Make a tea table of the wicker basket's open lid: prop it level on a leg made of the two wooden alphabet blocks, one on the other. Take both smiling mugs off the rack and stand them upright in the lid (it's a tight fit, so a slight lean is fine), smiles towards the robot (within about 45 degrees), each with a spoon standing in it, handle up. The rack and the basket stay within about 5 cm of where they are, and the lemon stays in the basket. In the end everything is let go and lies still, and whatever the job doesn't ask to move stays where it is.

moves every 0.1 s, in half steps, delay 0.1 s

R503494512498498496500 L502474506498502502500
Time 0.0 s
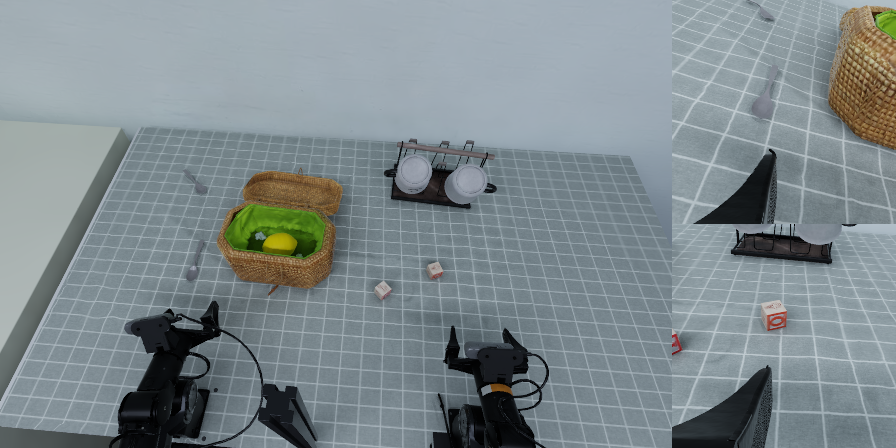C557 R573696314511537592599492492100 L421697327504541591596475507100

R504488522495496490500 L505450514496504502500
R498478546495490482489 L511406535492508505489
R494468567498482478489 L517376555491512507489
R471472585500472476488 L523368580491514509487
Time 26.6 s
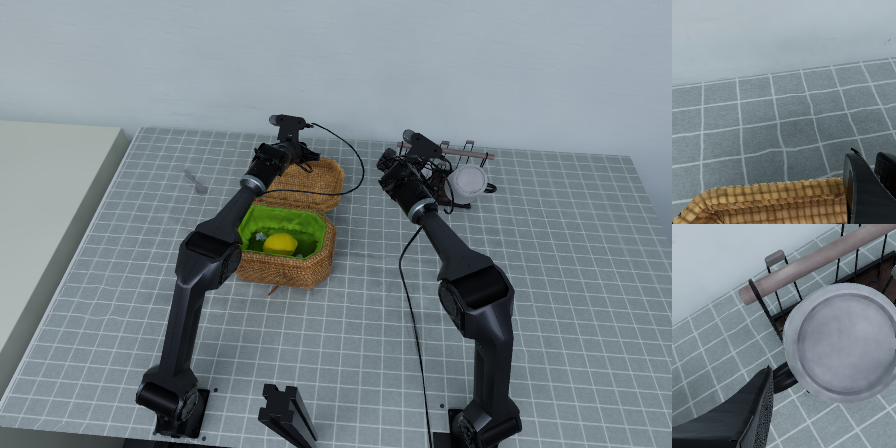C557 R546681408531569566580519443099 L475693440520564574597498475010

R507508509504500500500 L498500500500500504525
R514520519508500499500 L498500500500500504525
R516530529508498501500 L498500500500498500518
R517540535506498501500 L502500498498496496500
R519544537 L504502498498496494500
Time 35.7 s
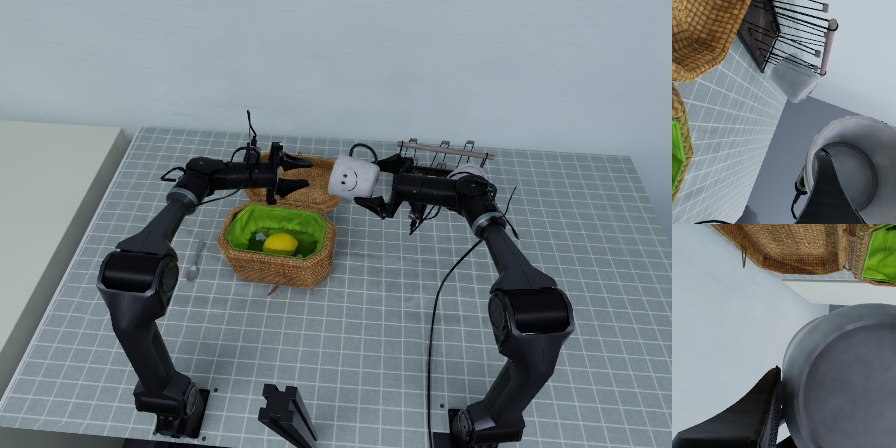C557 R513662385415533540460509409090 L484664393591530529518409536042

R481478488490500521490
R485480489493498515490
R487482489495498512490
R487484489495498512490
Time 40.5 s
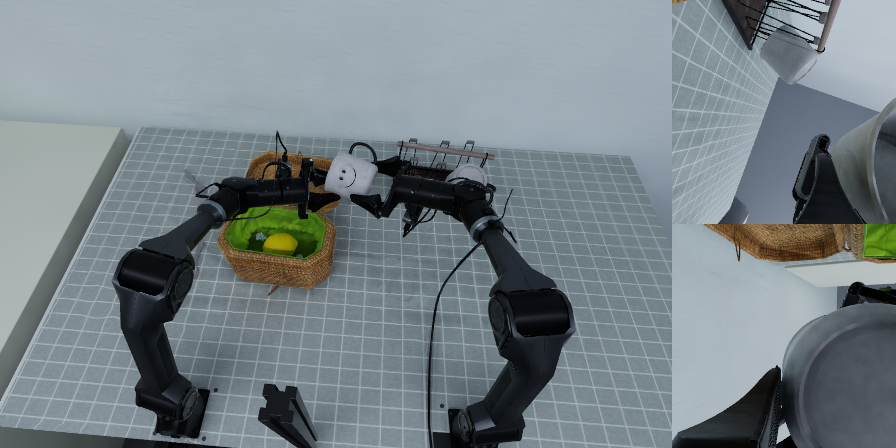C557 R511660384414528541457501410090 L501668387594522527512407535035

R489488489497496508490 L504506506498500500473
R489488491491498513490 L504504504502502502486
R489488493485500515490 L504500506504502502489
R489490493485500515490 L504500506506502501489
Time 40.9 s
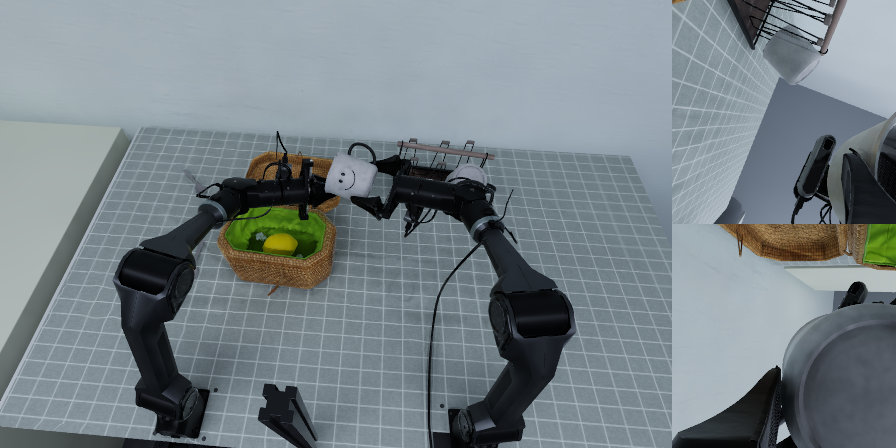C557 R511660384414529541459508409090 L501669387594522527511408538012

R489488493485500515490 L504500506506502501489
R489488493485500515490 L504500506
R489488493485500515490 L504500506
R489490493485500515490 L504500506
R489488493485500515490 L504500506
R489490493485500513490 L504500504
R489490493485500513490 L502500504
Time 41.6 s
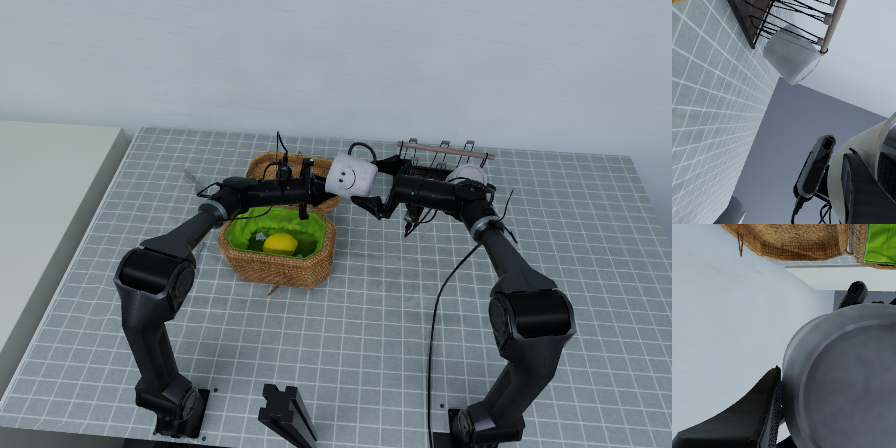C557 R512660384414529541459508409090 L501669387594522526511408538012

R489490491485500513490
R489490491485500513490
R489490491485500513490
R489490491485500513490
R487490491485500513490
R489490491485500513490
R489492491485500513490
R489492491485500513514
R489492491485500513510
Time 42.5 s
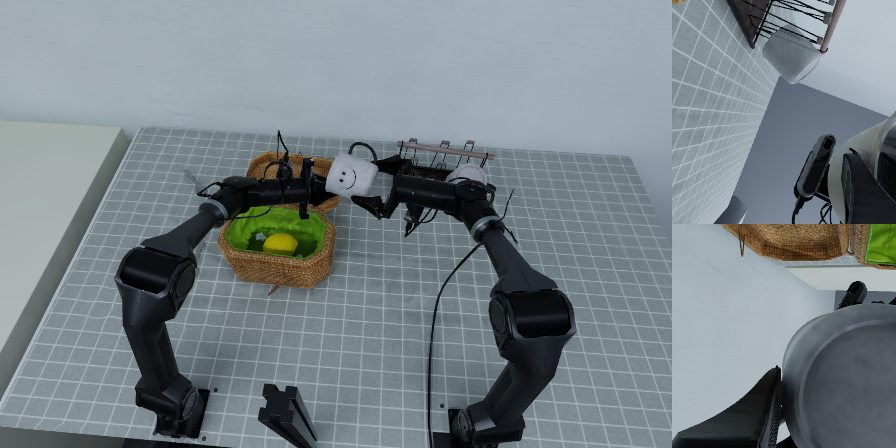C557 R512660384414529542459507409090 L502669387594522526512408537012

R489492491487500513508
R496512496505494494500 L500492496490498495490
R498520496513492485500 L501490494485498493490
R498520496515492485500 L502490496485498493490
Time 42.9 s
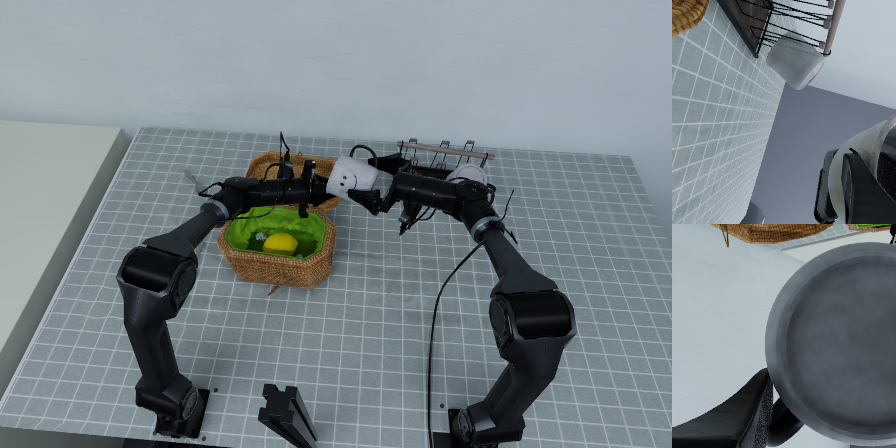C557 R510656384412522542455490411099 L502671388593524527516405529012

R498522496515492485500 L500490496485498493490
R498522496515492485500 L500490496485498493490
R498522496515492485500 L502490496485498493490
R500522496515492483500 L501490494485498493490
R500522496515492483500 L500490494485498493490
R500522496515492483500 L500490496485498493490
R500522496515492483500 L501490494485498493490
R500522496515492483500 L501490494485498493490
R498522496515492483500 L500490494485498493490
R500522496515492483500 L500490496485498493490
R500522496515492483500 L500490496485498493490
R500522496515492483500 L501490494485498493490
R498522496515492483500 L500490494485498493490
R511524489515492483500 L477490508490498497490
R525524482513492485500 L452488522494500502490
R554526473514494481500 L440486531507504517490
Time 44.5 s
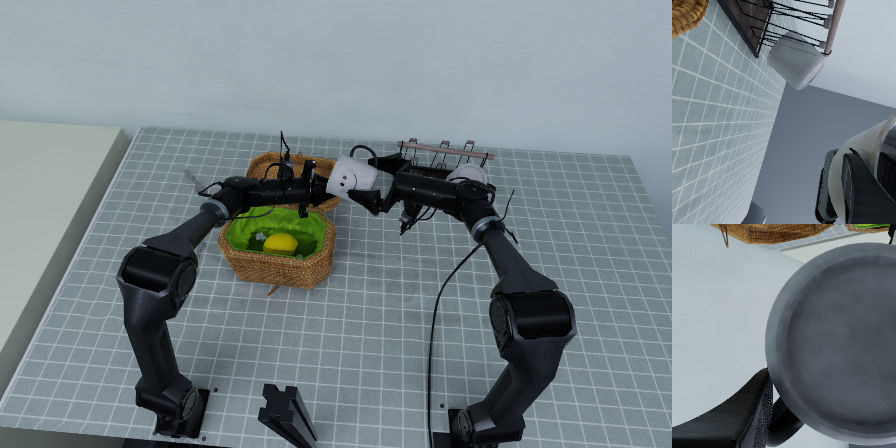C557 R510656383411522541456490410099 L501671388593524526517405527012

R580530469516496479500 L430486546520502528490
R595542488525496458500 L434486550527500536490
R597552510531496439500 L449484536531504540490
R593556526534496425500 L460484529532508544490
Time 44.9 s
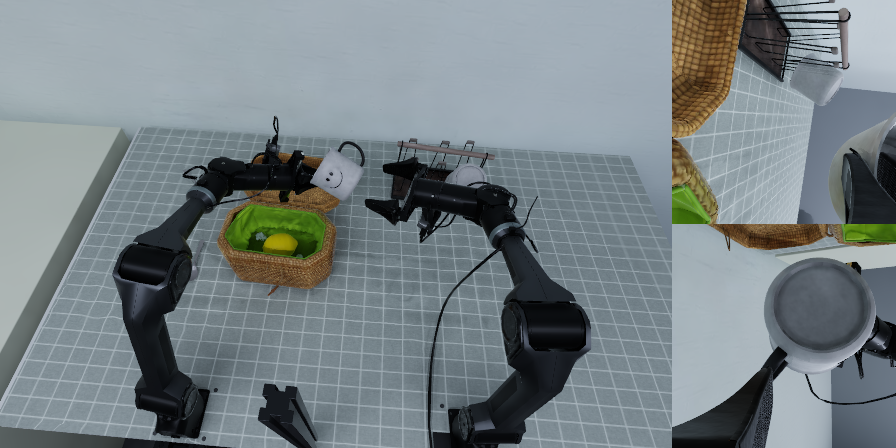C557 R520656378412527539459499409099 L491670396589537528536407510012

R591552535535494419500 L464486525532508545490
R592550539535494417500 L460486527532504545490
R594554542533494417500 L460488527530502546490
R596556546529494417500 L462488527530502546490
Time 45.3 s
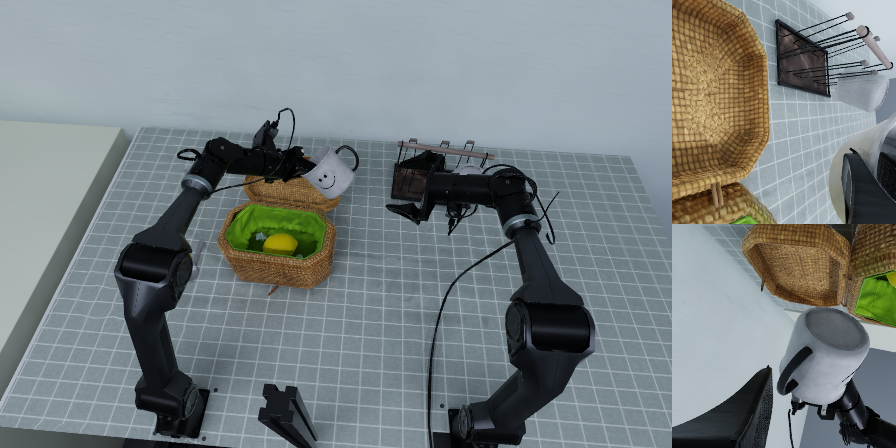C557 R531660381424551541468526409099 L485669401577554533561422485012

R600558550529494417500 L464486529530502548490
R603558554527494415500 L462486531532500549490
R605554555525492416500 L461486533532498549490
R603550556523490414500 L459488540532498551490
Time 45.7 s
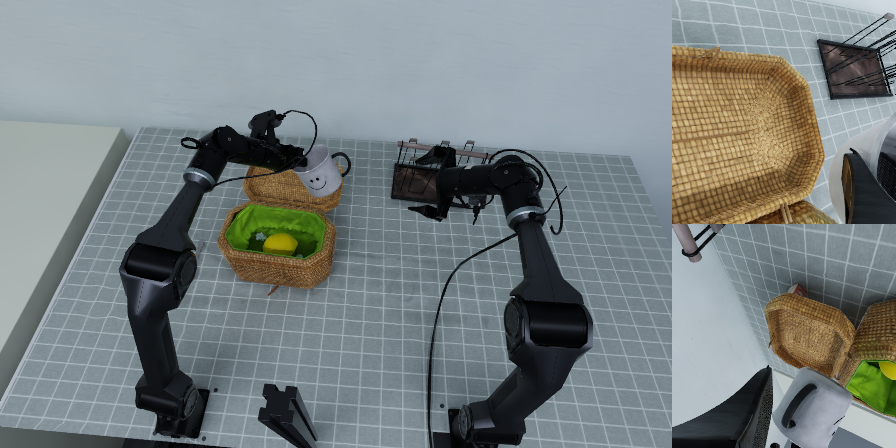C557 R543665385446571545485545412099 L479669407561568541579449466012

R603548554521488414500 L458488548532496551490
R605546553519486412500 L463504559528494544490
R605542555519486412500 L471520565525492534490
R605538555515484412500 L483526558515490517490
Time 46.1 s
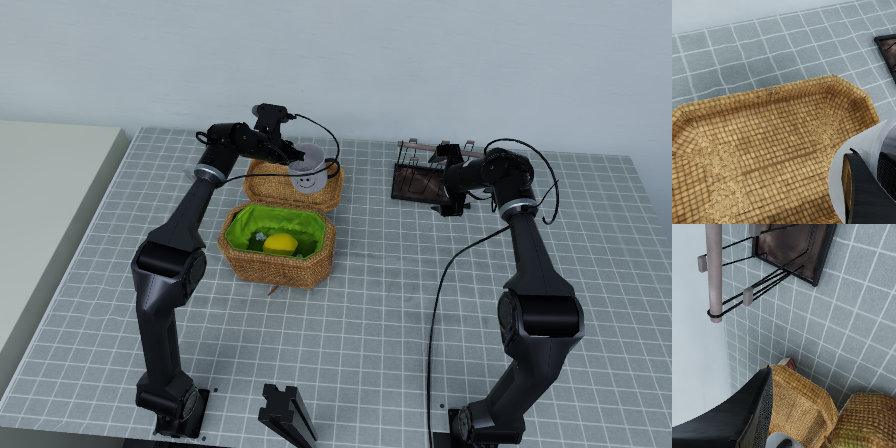C557 R555670390474584548508552415099 L473671414541575552588483456012

R605536555513482413500 L494522549510490503490
R605532555509478411500 L499500532506490496490
R603530556505476411500 L500480520507488491490
R588524549503478421500 L497468512507488489490
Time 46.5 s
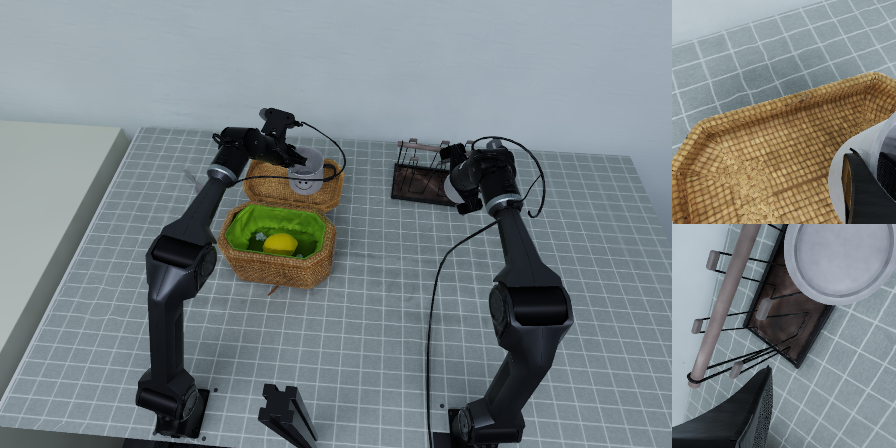C557 R569675395506586550532546417099 L472680420535577553588492454012

R574518544502478434500 L497466508505488490490
R549510536502480454500 L497468506505488490490
R532508527501482470500 L497468506505488490490
R520504524502484478500 L497470506505488490490
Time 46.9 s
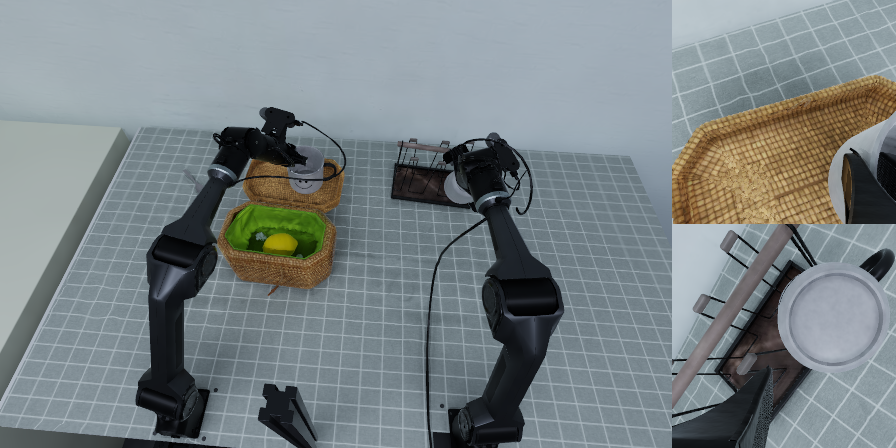C557 R577678398525583550545535418099 L472680420535577554588492454012

R518504523502484482500 L497470506505488490490
R518504523502484482500 L497470506505488490490
R518504523502484482500 L496470504505488492490
R518504523502484482500 L496470504503488492490
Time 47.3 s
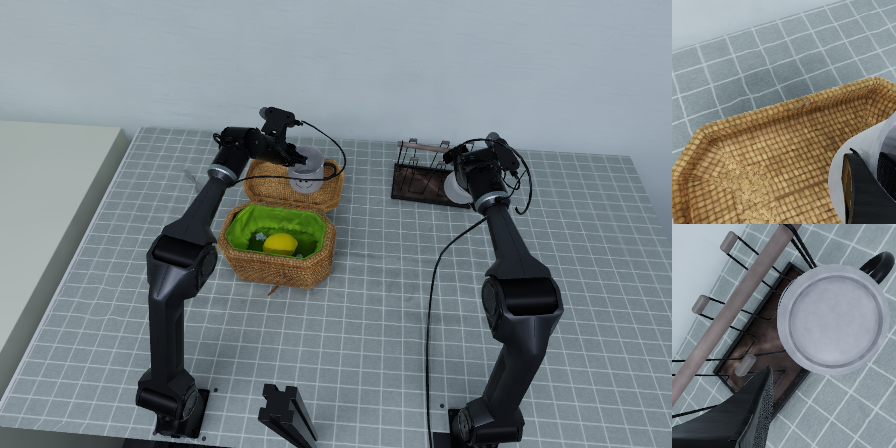C557 R578678399526583550546535418099 L473679421535576554589492454012

R518504523502484482500 L496474502503490492490
R518504523502486482500 L496476502503492492490
R516504519501488484500 L496476502503492492490
R511504511501492490500 L496476502501492492490
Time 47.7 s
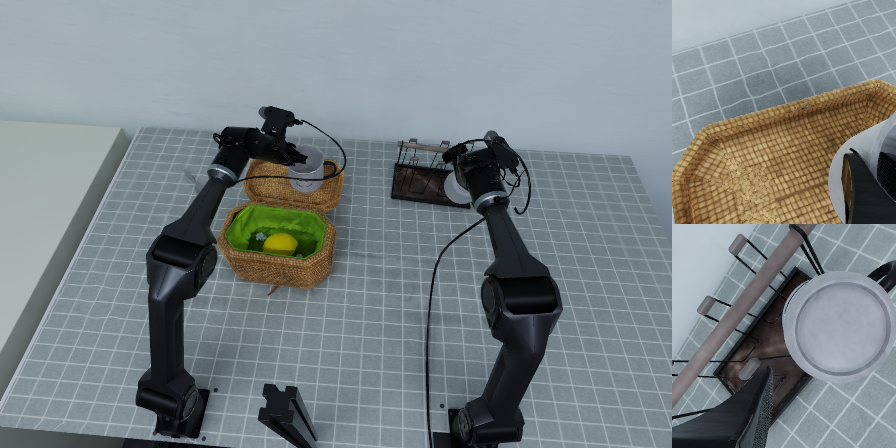C557 R578678400527581551550534420099 L472679421535576555589492455012

R509502507501494492500 L496476502501492492490
R509502507499494492500 L496476502501492492490
R508502505499494492500 L496476502501492492490
R508502503499494492500 L496476502501492492490
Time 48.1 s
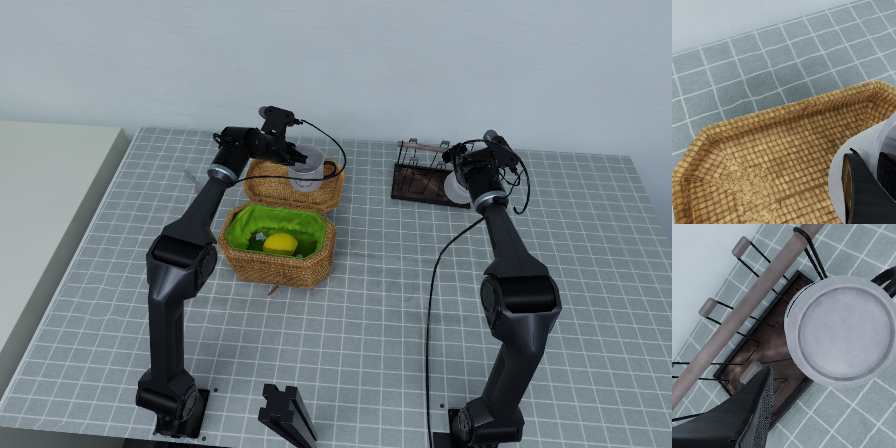C557 R579678401528581552551534421099 L472679421535576555589492455012

R508502503500494494500 L496476500501492492490
R508504503500494494500 L496478500501492492490
R508504503500494494500 L496480500501492492490
R506504503500494494500 L496480500501492494490
R506502503498494494500 L498482500501492494490
R506502503498494494500 L496482502501492494490
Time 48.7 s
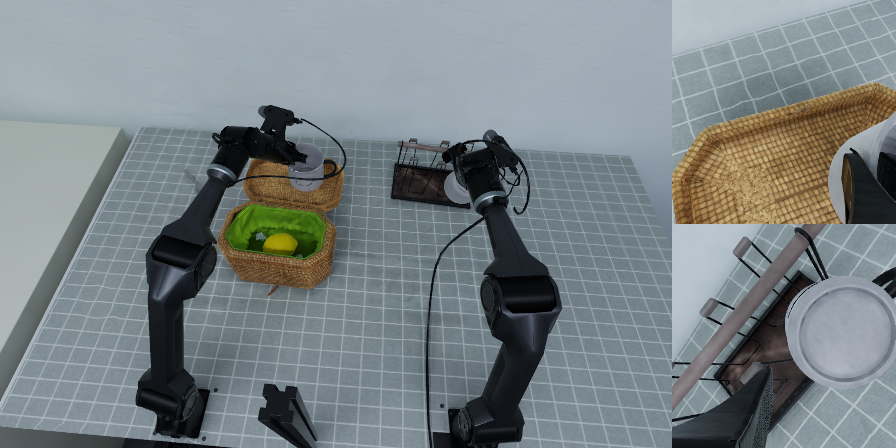C557 R578678401528580552551534421099 L472678421535576555589492455012

R506502503498494494500 L496482502501494494490
R506504501498496494500 L496482500501494494490
R506506501498496494500 L496482500501494494490
R506506501498496494500 L496482502501494494490
R508506501498496494500 L496482502501494494490
R508506501498496494500 L498482500501494494490
R508506501498496494500 L498482500501494494490
R508506501498496494500 L496482502501494494490
R508506501498496494500 L496482502501494494490
R508506501498496494500 L496482502501494494490
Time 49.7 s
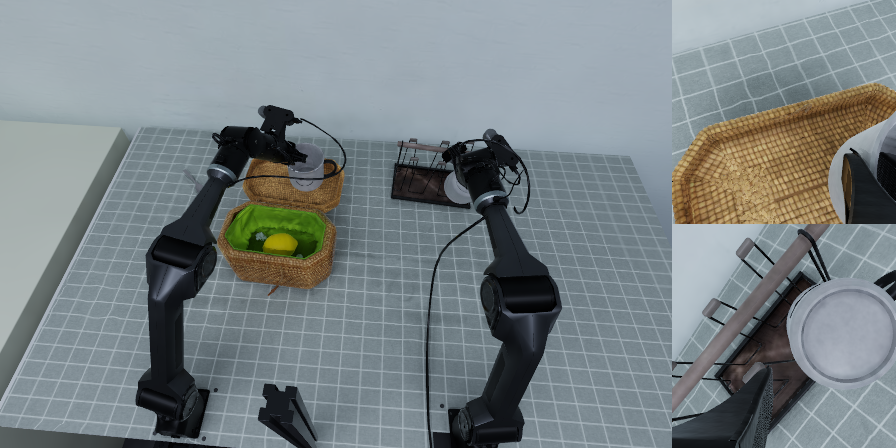C557 R579678401528580553552534421099 L472678421535576555589491456012

R506506501 L498482500501494494490
R504504500 L498482500501494494490
R502502500 L498484500501494494490
L498486502502494496490
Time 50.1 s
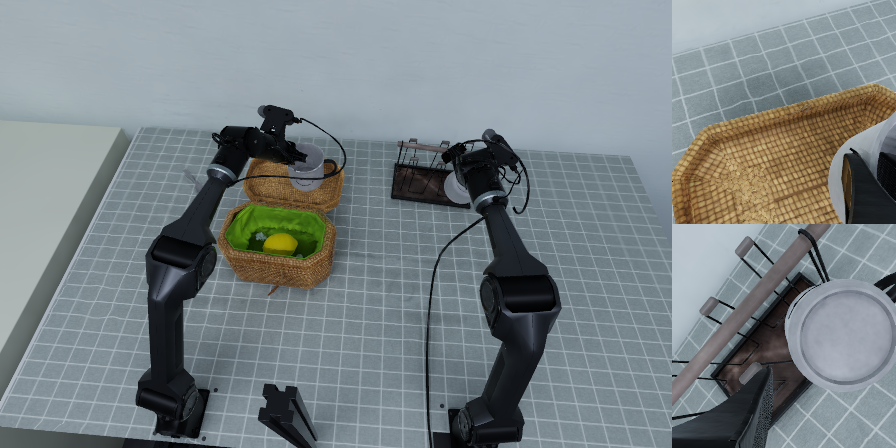C557 R579678401528580553553532422099 L472678421535575556589491456012

L498488502502494496490
L496488502502496496490
L496488502502496496490
L498488502
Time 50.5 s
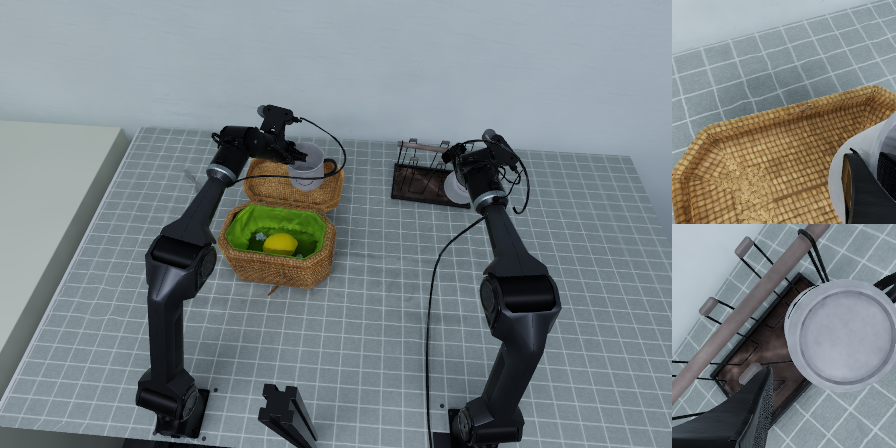C557 R579678401529580553554532422099 L472677421535575556590490457012

L498488502
L498488502
L498488502
L498488502
L498488502
L498488502
L500488500
L500492500
L500494502
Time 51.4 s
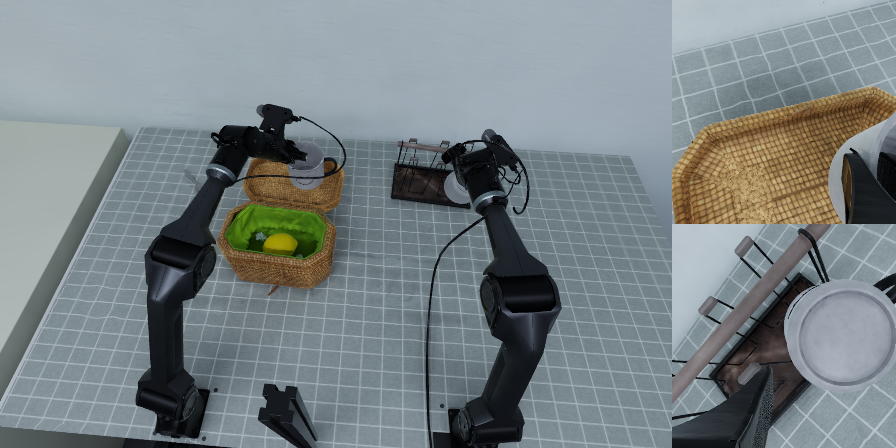C557 R579678401529580553554532422099 L472677421535575556590490457012

L500496502
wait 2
R507510509500502504500 L500512502498494500490
R513522517499504508500 L500526500494490500490
R516528523499504508500 L496538500492486503490
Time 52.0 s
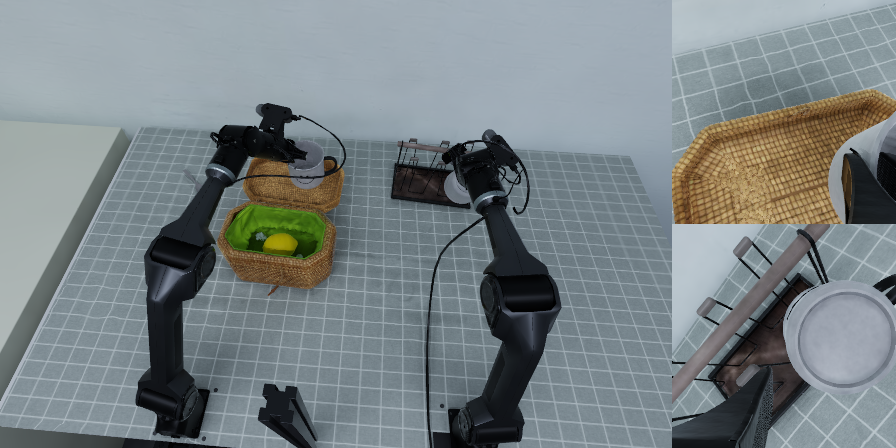C557 R580679402529580552554532422099 L472676421535574557591489459012

R512528525499504510500 L498552498490488505490
R508526527501502508500 L500558498493492507490
R506526528502502506500 L502558498495494506490
R502514520 L500546498495498506490
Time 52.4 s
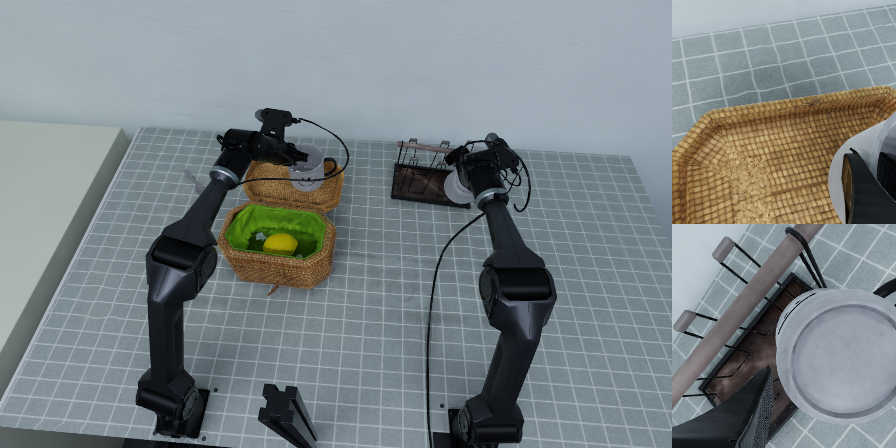C557 R583686405527582550551532420099 L472680421531576557593488466012

R501512518 L500540498496500504490
R501510518 L500538500
R504510520 L500538500
R501506514 L500530498
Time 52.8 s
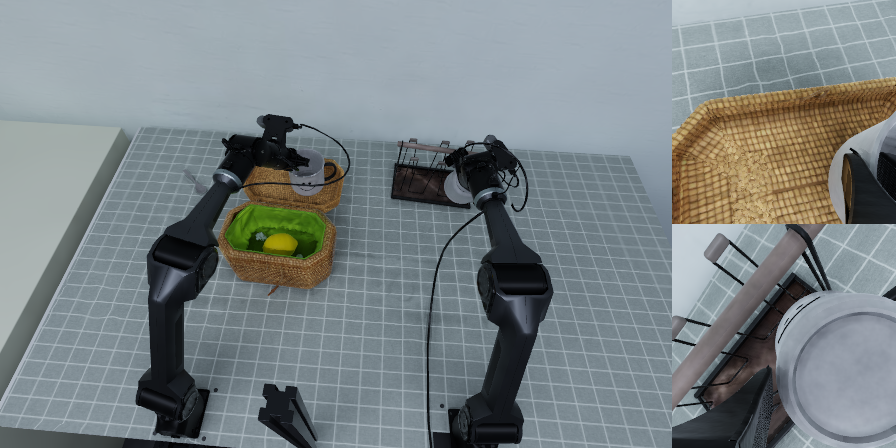C557 R584689408527582550551532420099 L472685421530577557594488467012

R501504512 L502530498
R499504512 L502530498
R501504514 L502530498
R501506514 L502530498
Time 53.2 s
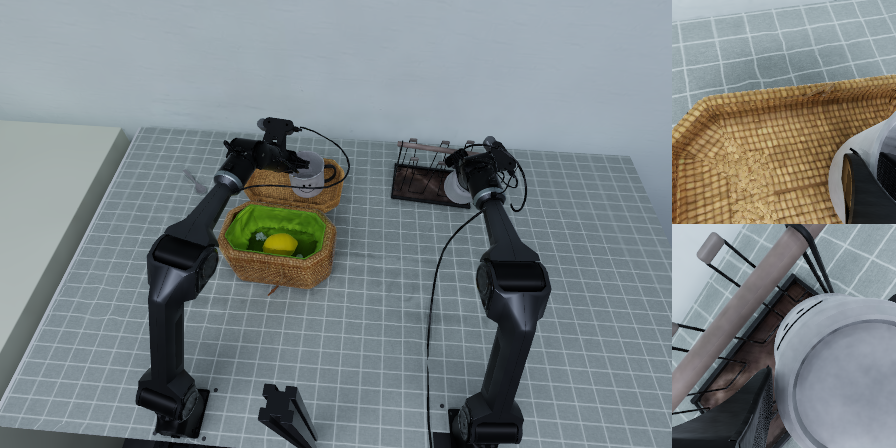C557 R585692409527582550551532420099 L471687421529577557594488468012

R501506514 L502530498
R499500510 L502528496
R497496508 L502524496
R497492506 L502522496
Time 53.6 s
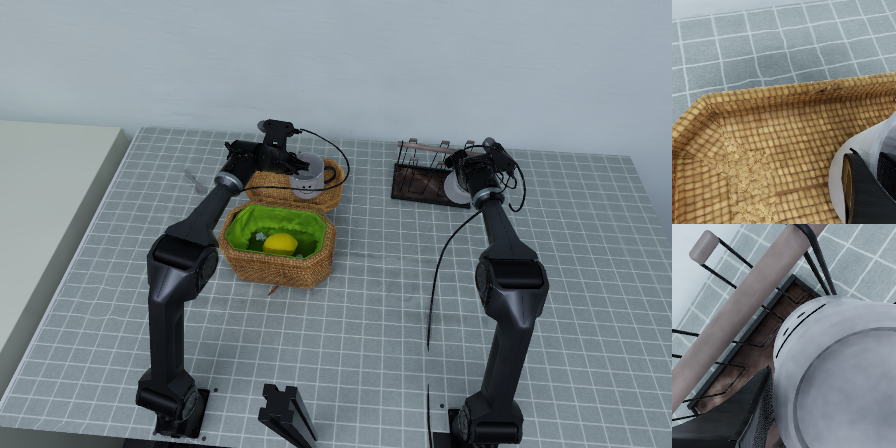C557 R585694410527582550550532420099 L471688421529577557594488467012

R496492504 L504518498
R496492504 L504518498
R496494504 L502518498
R496492504 L502518498
R496492504 L504518496
R496492504 L504518496
R496492504 L502518498
R496494504 L504518498
R498496502 L502518498
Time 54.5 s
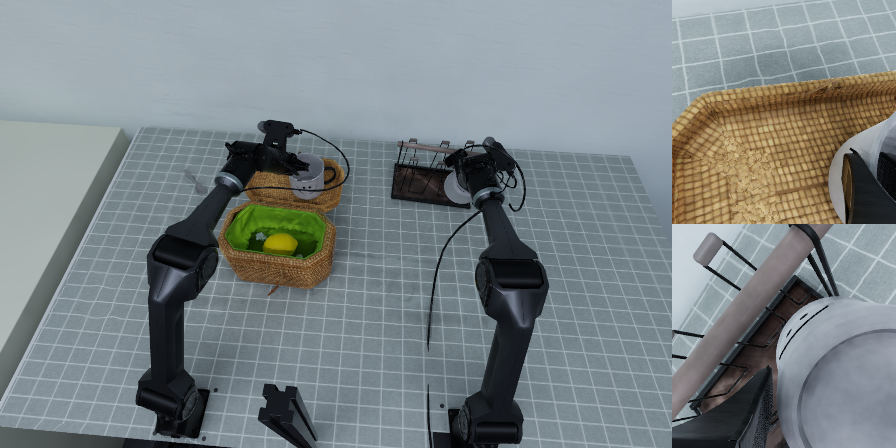C557 R585693411527582550550533420099 L471688421529577557594488467012

L502518498
L502518498
L502518496
L504518496
R498498500502500502460 L502518498498502502529
R498498500502500500460 L504516498498500502529
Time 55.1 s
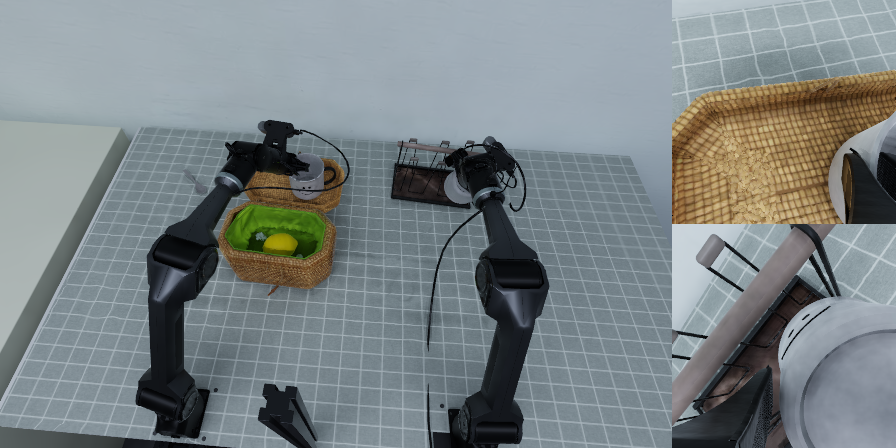C557 R585693411526582551550533420095 L471688421529577557594489467015

R500498500500500500460 L502518496496502504521
R500498498500500500460 L501526492492502505500
R500498498500500500460 L499528490493502507500
L499530488491502507500
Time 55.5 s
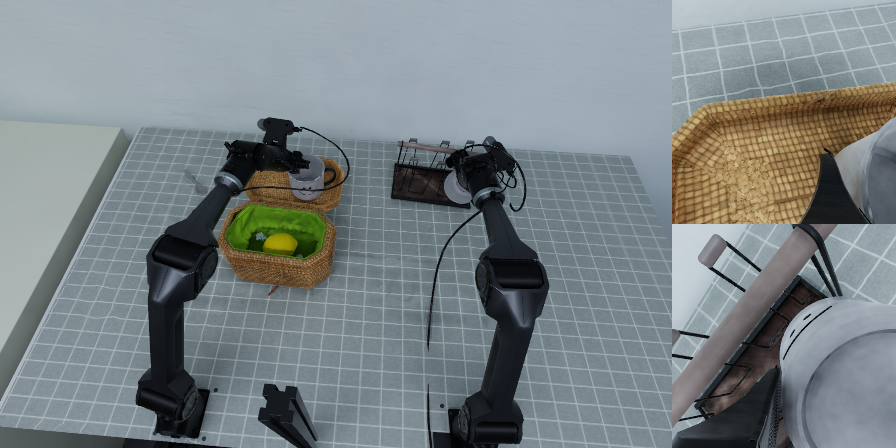C557 R585693411526582551550534420090 L472686422530575559594488467040

L499532488491502507500
L499532488491502507500
L499532488491504507500
R500494498 L497532488491504507500
R500488498 L497532488491504507500
R500488498 L497534488491502507500
R500490498 L497534488491502507500
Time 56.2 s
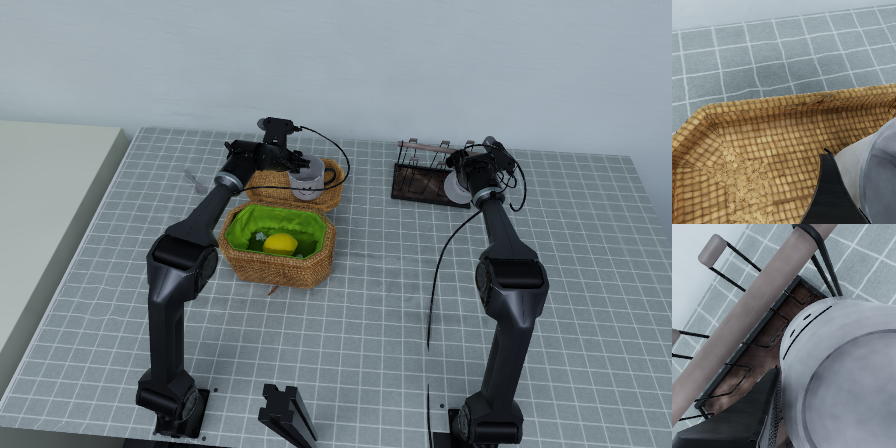C557 R585693411526582551550534420090 L472686422530574560594488468040

R500490500 L497534488491502507500
R500490500 L497534488491504507500
R500490500 L497534488491504507500
R500490500 L497534488491504507500
R500490500 L497534488491502507500
R500490500 L497534488491502507500
R500490500 L497534488491502507500
R500490500 L497534488491504509500
R500490500 L497534488491504509500
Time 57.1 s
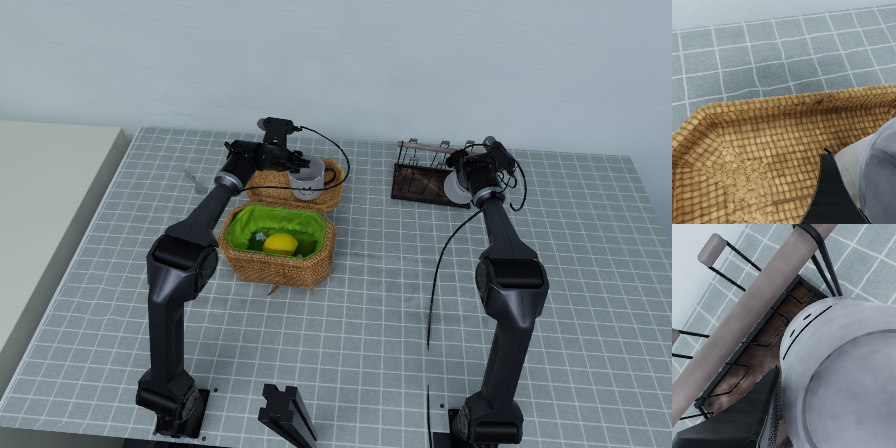C557 R585693411526582551550533420090 L472686422530574559594487468040

R500492500 L497532488493504507500
R500490500 L497532488493502507500
R500492500 L497532490491502507500
R502492500 L497530490493502507500
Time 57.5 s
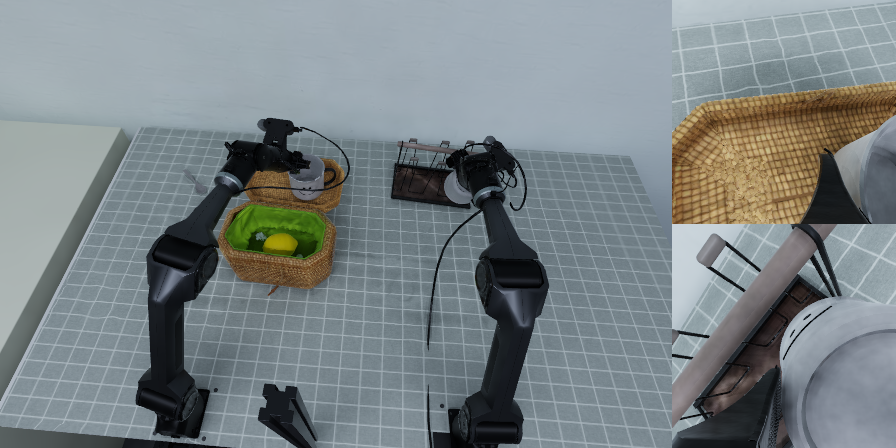C557 R585693411526583550550533420090 L472687422530575559594487468040

R502492500 L497528490493504507500
R500492500 L497528490493504507500
R500492500 L497528490493502507500
R500492500 L497528490493502507500
R502492500 L497528490493502507500
R502492500 L497528490493504507500
R502492500 L497528490493504507500
R500492500 L497528490493502507500
R500492500 L497528490493502507500
R500478496 L495510488491502507500
R499464492 L495494484487504507500
R499438484500500498490 L490462477482502505500
R496414480 L486442471478500502500
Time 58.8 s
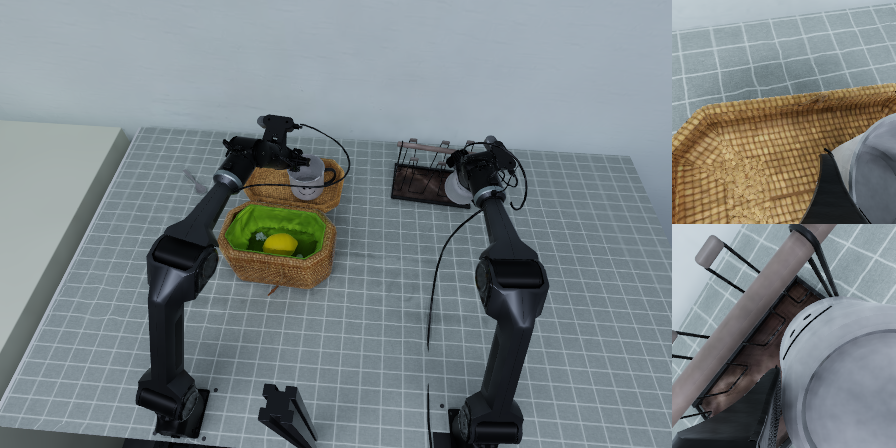C557 R585692410526583549549532419090 L472682422531575558594487467040

R492396479 L480454454466490483500
R488390481 L479472438455482466500
R478392476504490504490 L480496431448476452500
R467396471502482506490 L486502433449476446500
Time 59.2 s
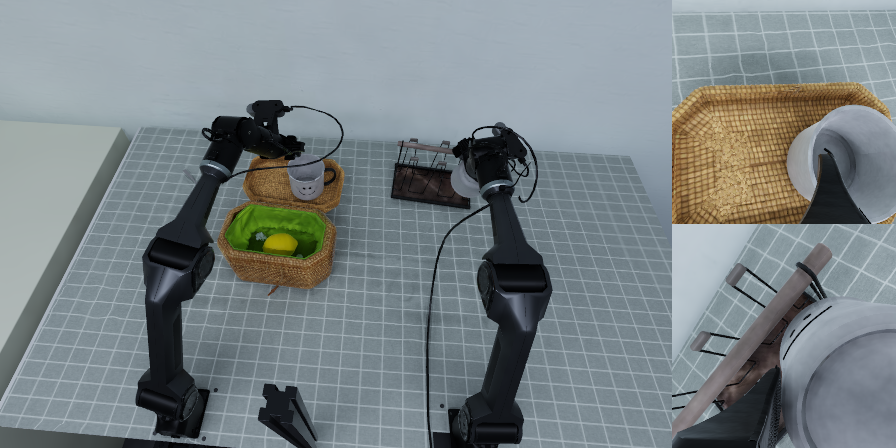C557 R585678407527584548549531419090 L471670415538578550592471475040

R447418468503462510490 L496508432449476446500
R433438467507446511490 L502512432447476446500
R423460472509436513490 L508514431445476446500
R422472476511436513490 L512514431445478446500
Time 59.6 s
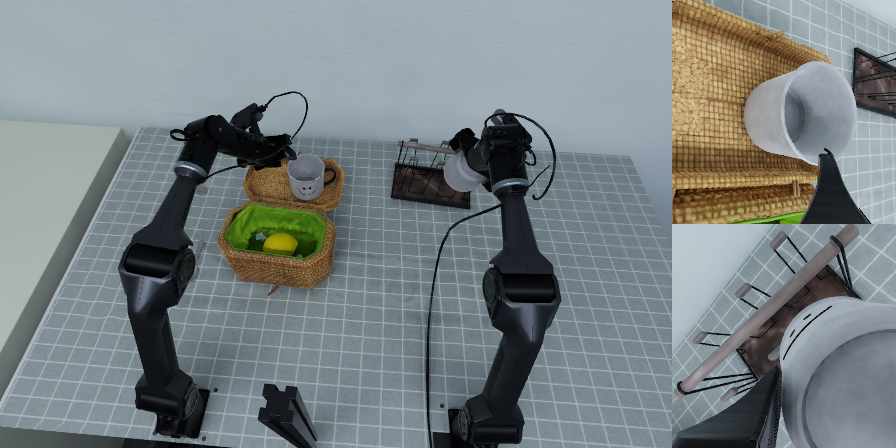C557 R576666400511585551563534430090 L470667406556573539580440500040

R422476480515436513490 L516512430443478447500
R420472481519438514490 L520512432443480447500
R420468479523438516490 L524512432442480449500
R418466479526440518490 L526512432442482449500
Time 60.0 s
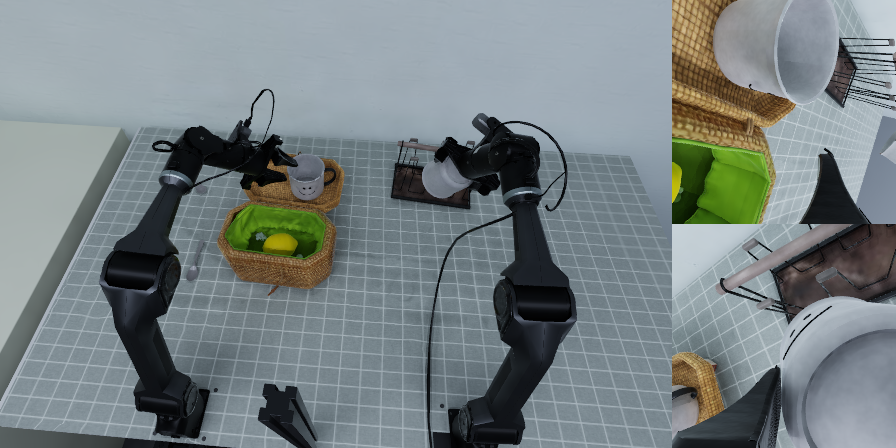C557 R564664395485584553581541458090 L473666396572563530555422530040

R416466477528442520490 L530512431440484449500
R414466477530444522490 L533512433440484449500
R412464475532446525490 L537512433438486451500
R409462473534448527490 L539512435438486451500
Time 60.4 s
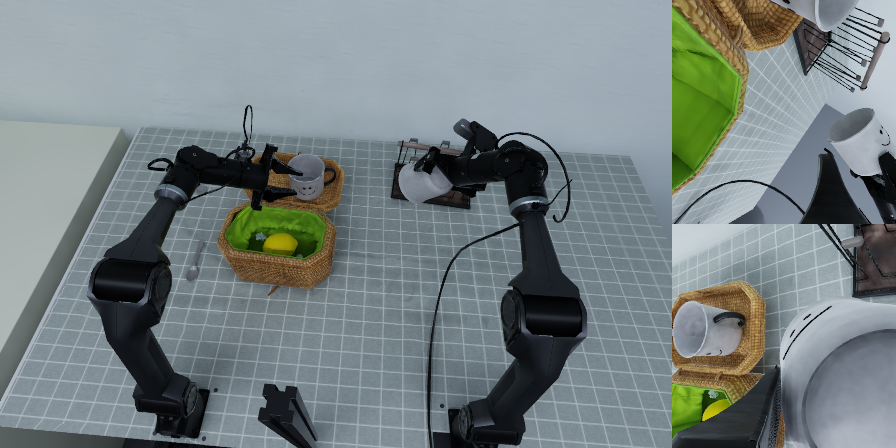C557 R550662389458575551584553492090 L478665386585548523527424559040

R407462472539452529490 L545510434436488453505
R405462470541456531490 L549510434436490453505
R403460468543460535490 L545510440445494460500
R399458466545462536490 L538510449453496468500
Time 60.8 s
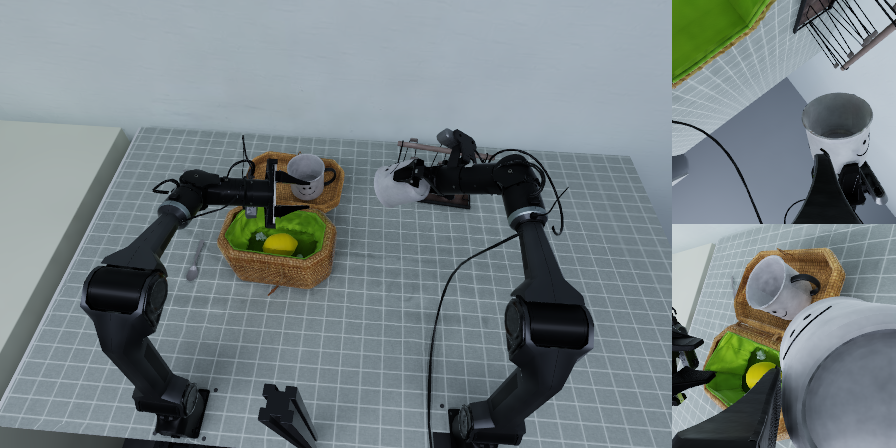C557 R536659383434559546573564525090 L484666378593532520502443582044

R393456465547466538490 L523510466470500480500
R390454461550470540490 L514510477483504489500
R405458466543480537490 L507512483492506495500
R423462472535488531490 L505512484494506497500
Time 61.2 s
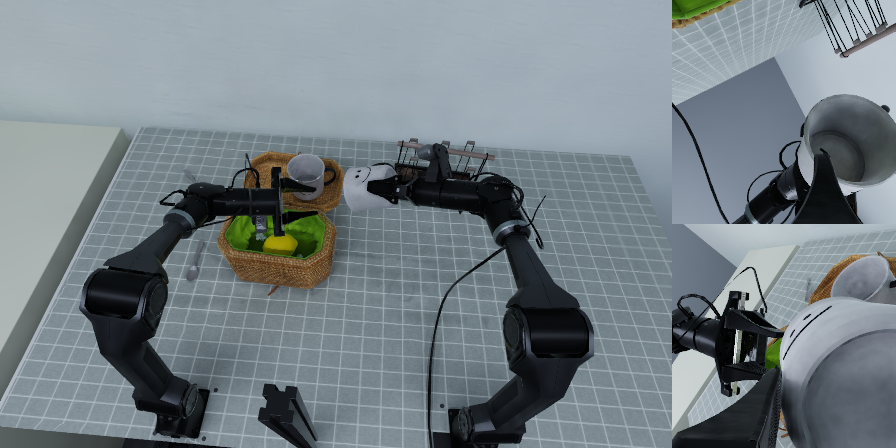C557 R519655377416534541553566553090 L488665374595525519494455589044

R457468486522496520490 L505514484494506499500
R480476496511500513490 L505514484494506499500
R494480499505500510490 L505514484494506499500
R498484500503502508490 L505514484494506499500
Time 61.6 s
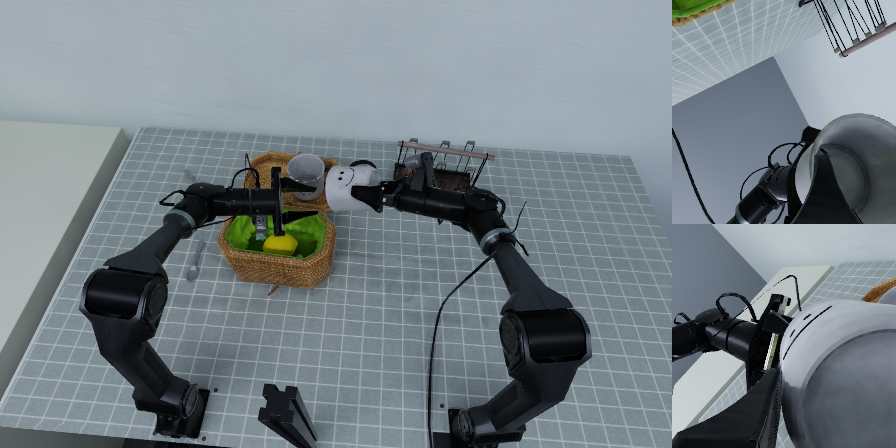C557 R511653375412522541545563563090 L488665374595525520493455589044

R498484498500500506490 L505514484494506499500
R498486498500500506490 L505514484494506499500
R498484498501500508490 L505512486494506499500
R498486498501500508490 L505508488496506498500
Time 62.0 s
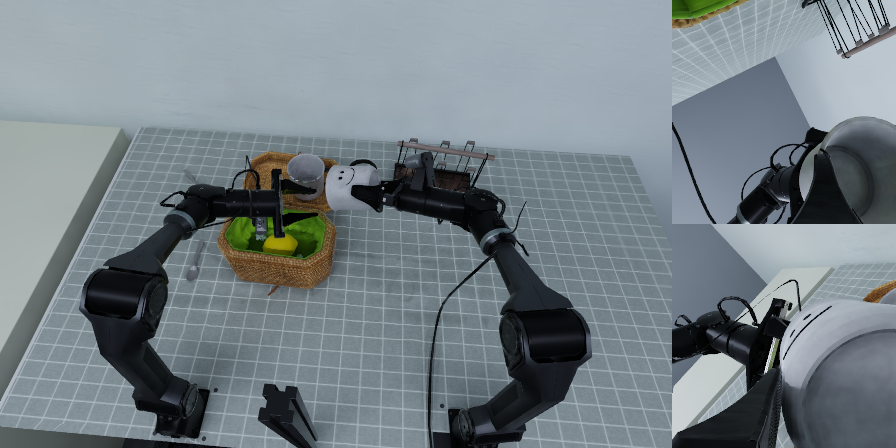C557 R511653375412522542545563563090 L488666373595525519494456590044

R498486498500500506490 L503504494
R498486498500500506490 L502506496
R496486498501500508490 L502506496
R496484498501500508490 L502506496
R498486498500500506490 L502506498
R498486498500500506490 L502506498
R498486498500500506490 L502506496
R498486498500500506490 L502506496
R498486498500500506490 L502506498
R498486498500500506490 L502506498
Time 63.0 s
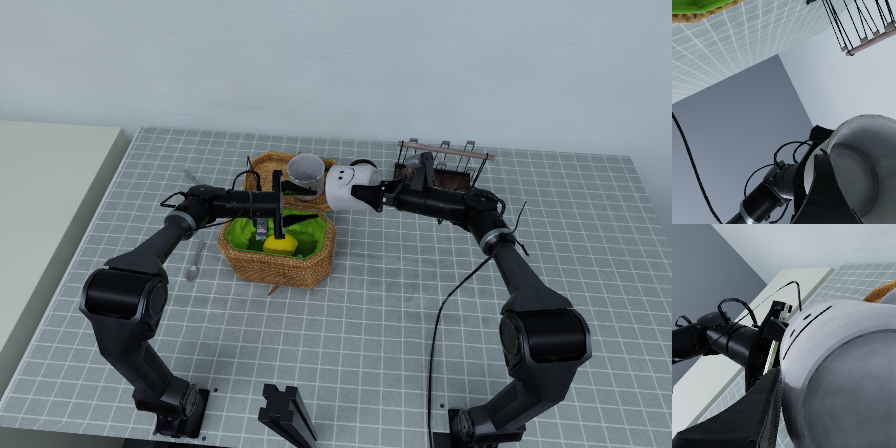C557 R511653375412521542545563563090 L488666373595525518495457590044

R498488498 L502506498
R498490498 L502506498
R498494496 L502506498
R498494496 L502506498
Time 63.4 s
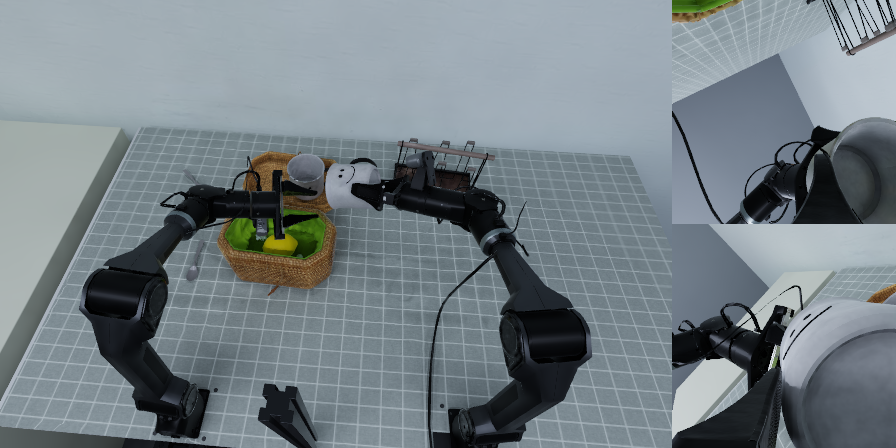C557 R511652375412520542544564563090 L488666372595525517495457590044

R498494496 L502504498
R498494496 L500504500
R498494496
R498496496
R498496498
